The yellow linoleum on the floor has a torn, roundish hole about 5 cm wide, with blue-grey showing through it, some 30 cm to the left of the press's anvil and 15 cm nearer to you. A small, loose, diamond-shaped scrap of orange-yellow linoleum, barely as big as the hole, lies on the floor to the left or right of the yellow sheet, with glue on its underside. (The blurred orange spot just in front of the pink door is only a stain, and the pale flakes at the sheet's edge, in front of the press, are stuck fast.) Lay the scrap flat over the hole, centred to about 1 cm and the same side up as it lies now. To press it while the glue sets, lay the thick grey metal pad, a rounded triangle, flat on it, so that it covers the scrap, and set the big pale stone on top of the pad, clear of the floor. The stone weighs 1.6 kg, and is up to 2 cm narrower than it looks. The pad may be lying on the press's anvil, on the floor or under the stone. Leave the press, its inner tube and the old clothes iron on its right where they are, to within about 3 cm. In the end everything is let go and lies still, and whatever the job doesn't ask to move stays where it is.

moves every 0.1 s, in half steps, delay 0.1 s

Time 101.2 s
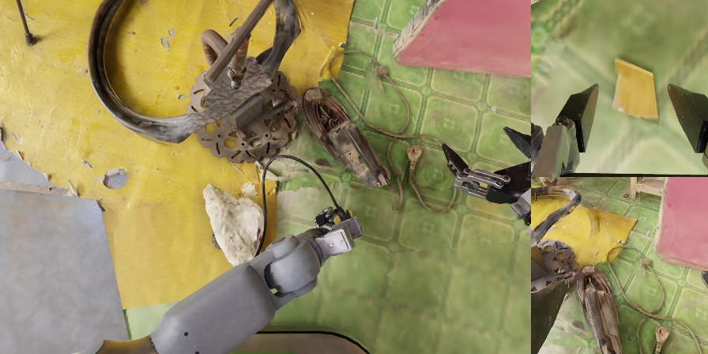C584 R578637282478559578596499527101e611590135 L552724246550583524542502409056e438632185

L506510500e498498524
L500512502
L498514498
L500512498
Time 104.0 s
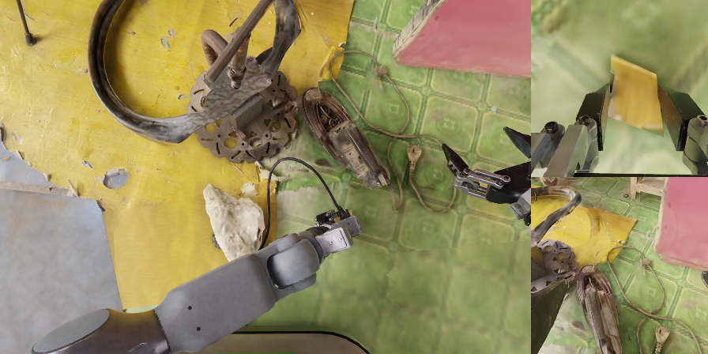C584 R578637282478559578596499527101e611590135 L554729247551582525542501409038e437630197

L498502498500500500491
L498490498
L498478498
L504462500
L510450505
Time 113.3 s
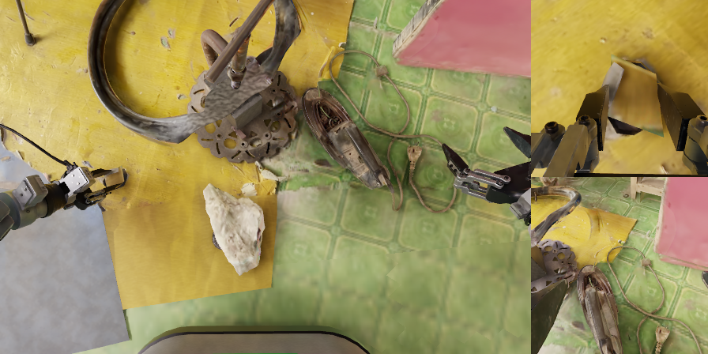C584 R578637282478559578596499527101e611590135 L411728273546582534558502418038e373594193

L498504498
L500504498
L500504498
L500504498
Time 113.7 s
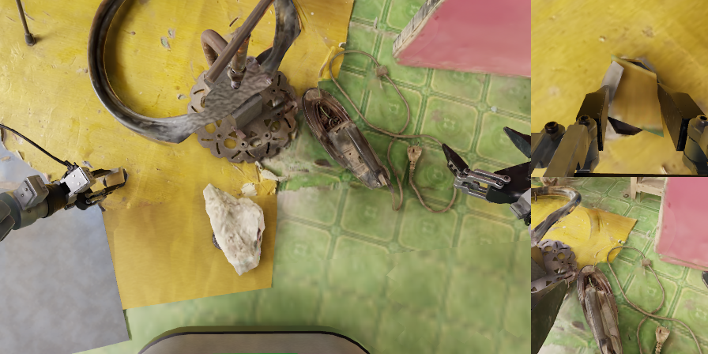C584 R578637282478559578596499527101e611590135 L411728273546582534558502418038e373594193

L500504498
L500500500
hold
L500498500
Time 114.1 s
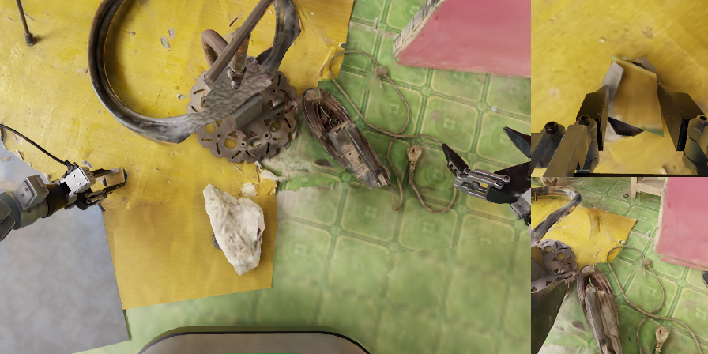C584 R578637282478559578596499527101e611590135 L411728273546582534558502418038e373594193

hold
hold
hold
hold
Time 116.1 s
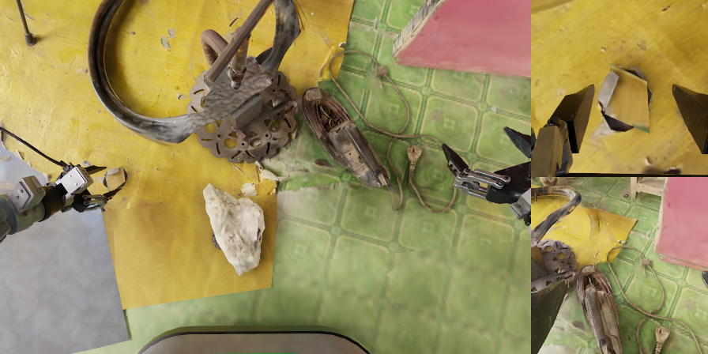C584 R578637282478559578596499527101e611590135 L412721272542584536563502422072e368587189

L574470473492480501519
L580474465492480501508
L578474467492480503500
L576476467492478503500
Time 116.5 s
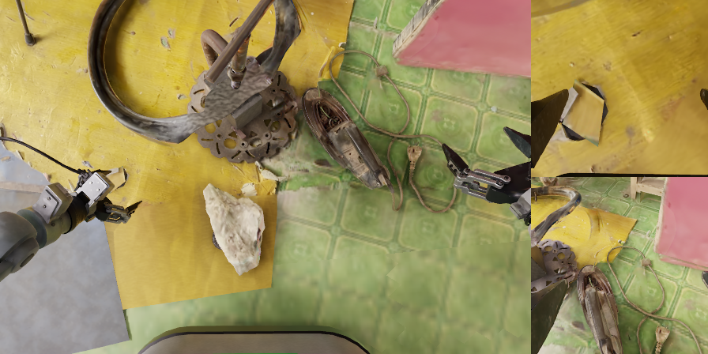C584 R578637282478559578596499527101e611590135 L424716267532587537575501433100e366584185

L578474471492478503500
L580476467492478503500
L582474469492478501500e519538481
L578476467492478501500e523544483
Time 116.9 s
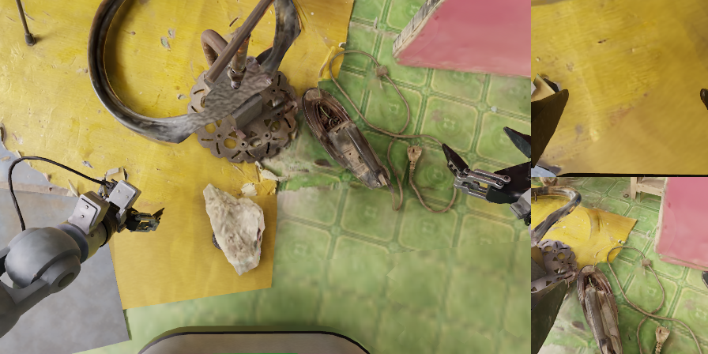C584 R578637282478559578596499527101e611590135 L436712261521591536585501448100e367587183

L576476471492476503500
L576480469492478503500
L578482471492478499500
L572488468490476499500
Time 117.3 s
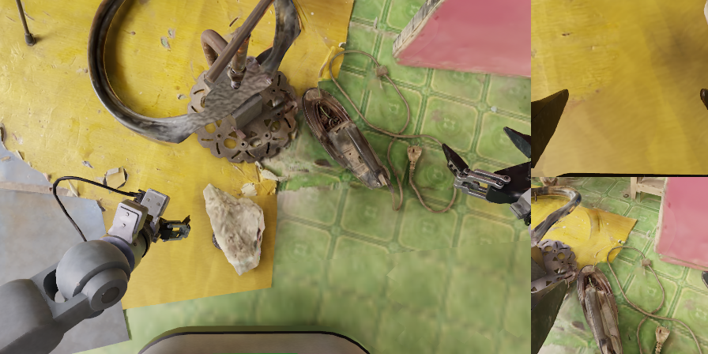C584 R578637282478559578596499527101e611590135 L450708254511594533593502464100e374598181

L572490470490476501500e545550517
L574494469490476499500e547546525
L574496475492478499500
L572500470490478499500
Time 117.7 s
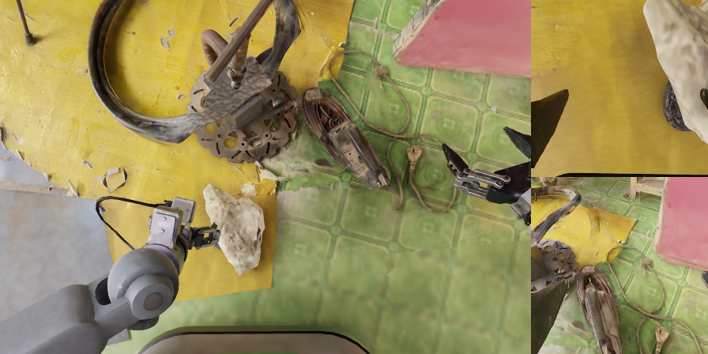C584 R578637282478559578596499527101e611590135 L463707248504596528598502482100e383608182

L568502468488478499500
L539502482494486500500e531522516
L533500486494488500500e525514522
L529500486494486502500
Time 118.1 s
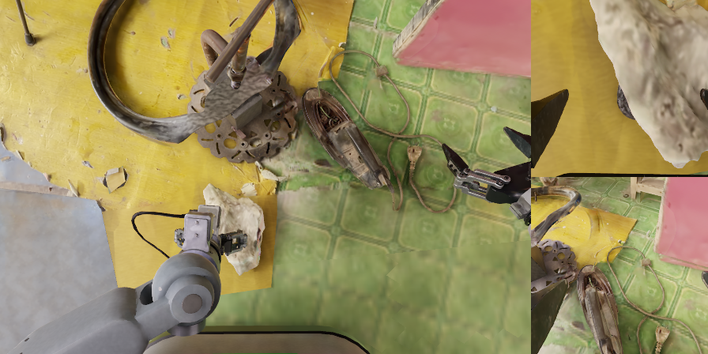C584 R578637282478559578596499527101e611590135 L474707243500598522600501495100e394617183

L541500485494488500500
L525504486496492500500
L521502489496492500500
L517502489496492500500e515508509
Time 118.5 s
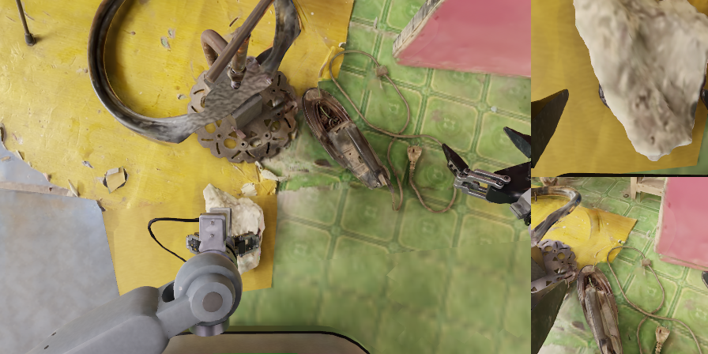C584 R578637282478559578596499527101e611590135 L480707241498598519600502502100e400621185

L521500491498494498500e513506511
L514502495498496500500
L516502493498494500500
L514500495498494500500
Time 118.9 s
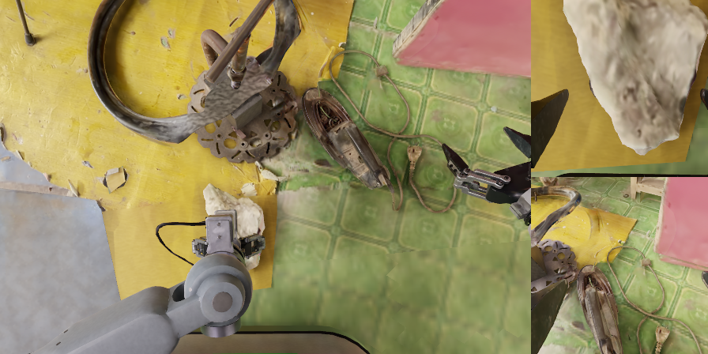C584 R578637282478559578596499527101e611590135 L483707239498599517600501506100e403622186

L514500493496496500500
L510502493
L506502498
hold
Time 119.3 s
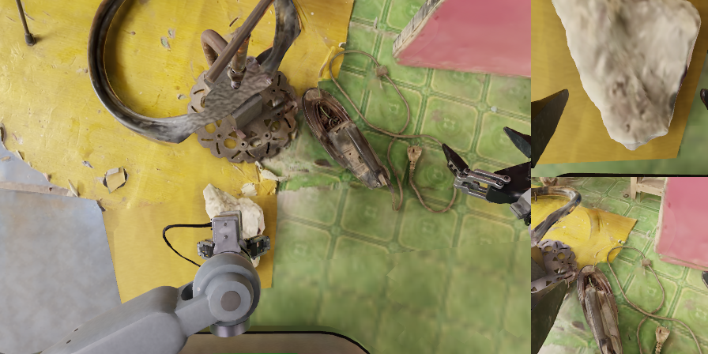C584 R578637282478559578596499527101e611590135 L485707238497599515600502508100e405623186

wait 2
L502504500500498500500
L500510502
L498514502
L498516504500498500500
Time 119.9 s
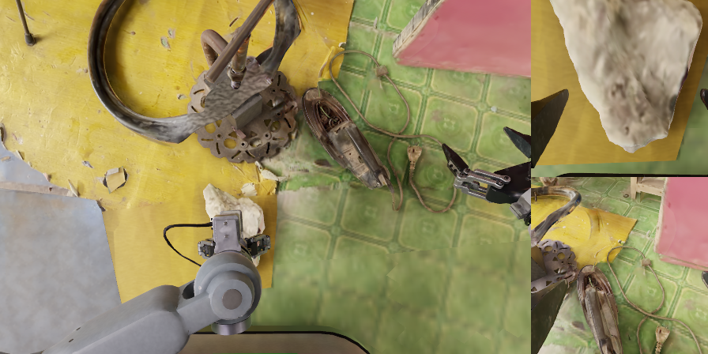C584 R578637282478559578596499527101e611590135 L485708238497599515600502509100e406624186

L500514504
L500514502
L500514504
L500514504500498500500
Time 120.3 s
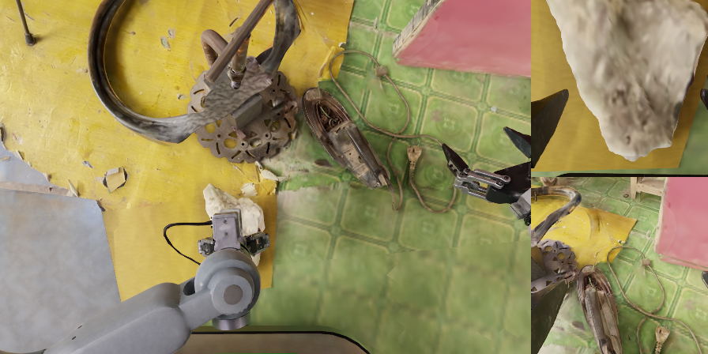C584 R578637282478559578596499527101e611590135 L485711239497599515599502510100e406624186

L500514504
L500514504
L500514504
L502512504
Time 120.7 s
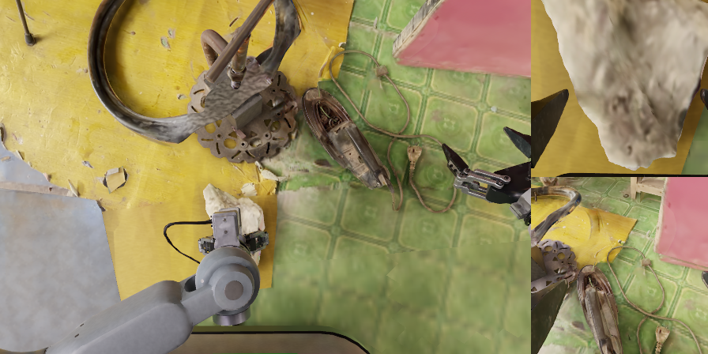C584 R578637282478559578596499527101e611590135 L484714240497599515599502511100e406624186

L502512502
L502512502
L500514502e501498512
L502514504e501498512
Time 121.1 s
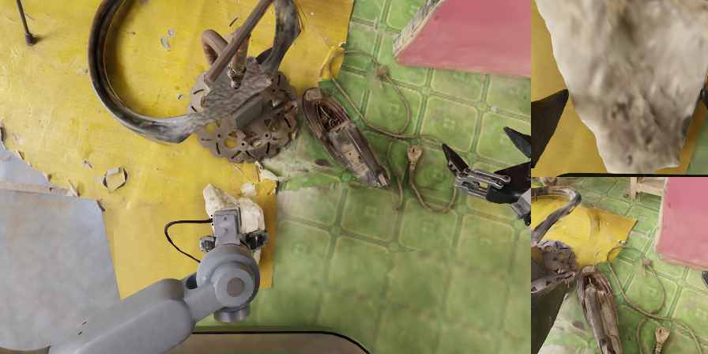C584 R578637282478559578596499527101e611590135 L485716240497599515599501511100e407624186

L498514504
L498514502
L500512502
L502512502
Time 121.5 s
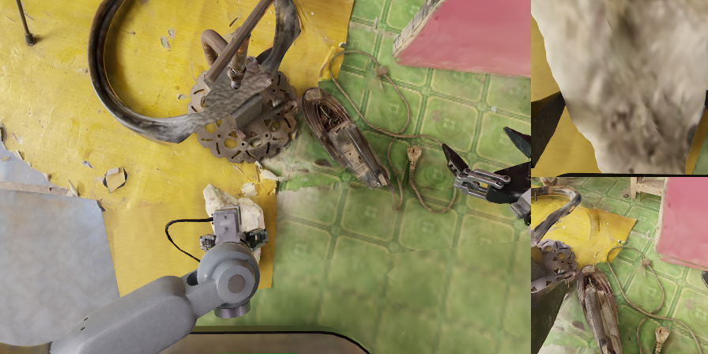C584 R578637282478559578596499527101e611590135 L484719241497599515599502511100e407624187

L502512502
L502512502
L500512504
L500512504
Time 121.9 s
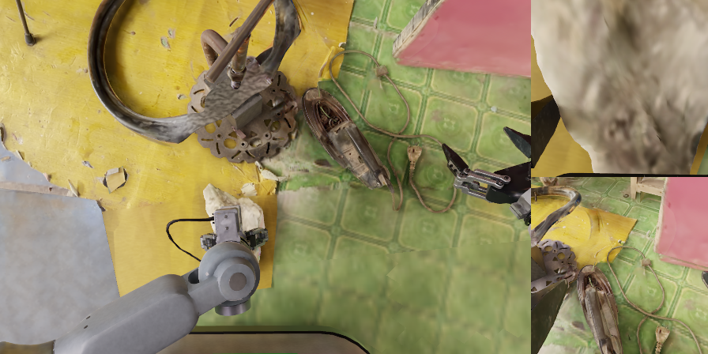C584 R578637282478559578596499527101e611590135 L484721241497599515599502511100e408624188

L502514504
L502514502
L500508502
hold
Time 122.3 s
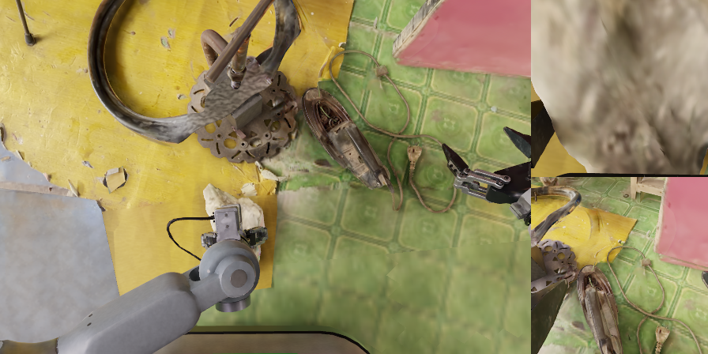C584 R578637282478559578596499527101e611590135 L484724241497599515599502511100e408625188

hold
hold
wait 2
L502500500500498500460
L500500500500498500460
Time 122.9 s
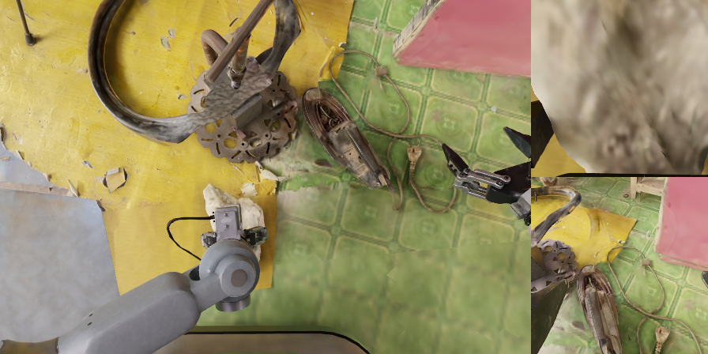C584 R578637282478559578596499527101e611590135 L484724242497599515599502511099e409625188

L500498500500500500460
L500498500500500500460
L500498500500500500460
hold
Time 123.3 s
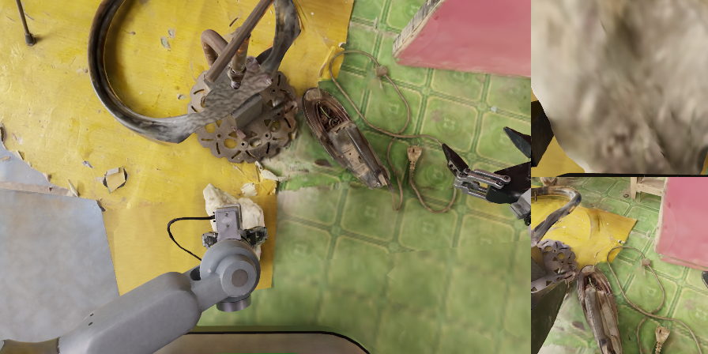C584 R578637282478559578596499527101e611590135 L484724242497599515599502511098e409625188

L500490498
L500482500
L502472502
L504462506
L511454513
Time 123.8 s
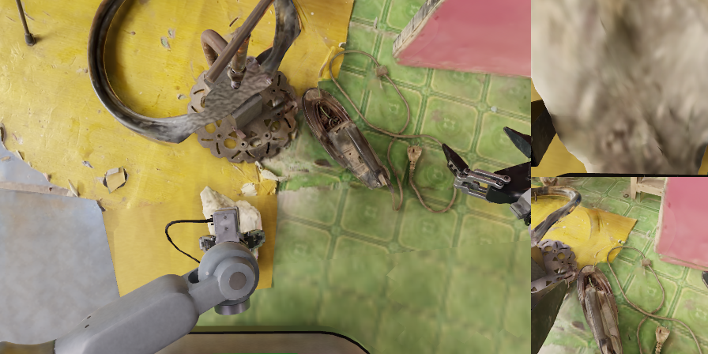C584 R578637282478559578596499527101e611590135 L483722239495599513599504511098e408624188

L513454515
L509470513
L505484514504500498460
L503490512502500498460
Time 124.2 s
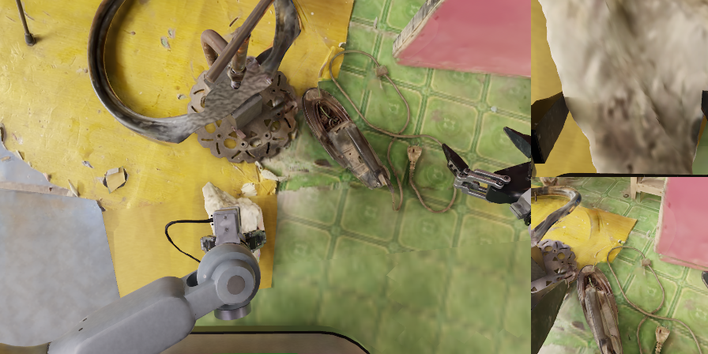C584 R578637282478559578596499527101e611590135 L484716240496599514599502511092e407624187

L503490512502500500460
L503490512
L503492512
L503494510
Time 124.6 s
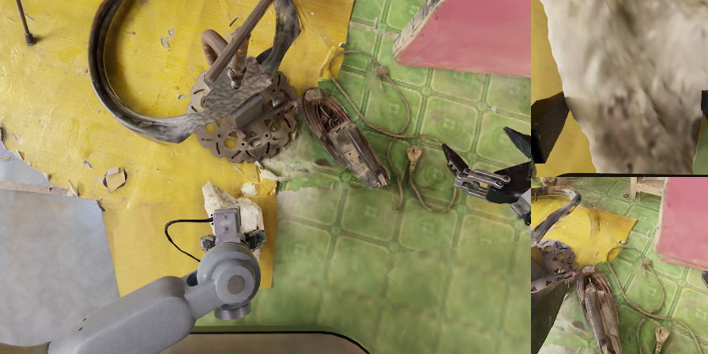C584 R578637282478559578596499527101e611590135 L484716240496599514599503511092e407624188

L503494508
L503496508
L504498504
hold
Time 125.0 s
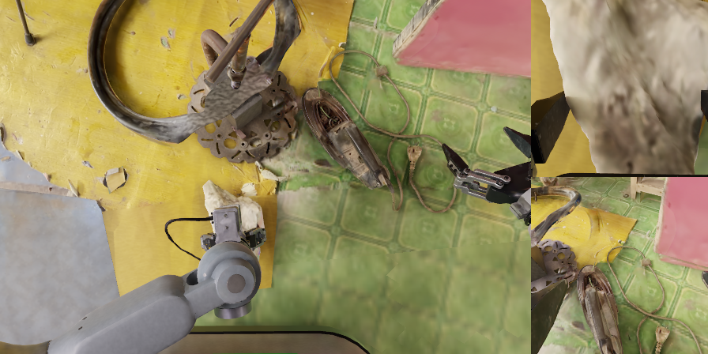C584 R578637282478559578596499527101e611590135 L484715241496599515599503511092e407624188

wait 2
L500502496
L502506494
L503510490
L501514486
